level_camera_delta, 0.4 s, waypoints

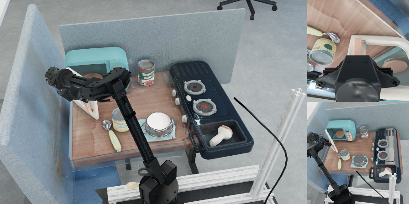R -230 654 739, 36 86 36, -73 3 68, 19. Camera 763, 0 67 74, 100 0 0

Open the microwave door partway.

R501500502500500500518
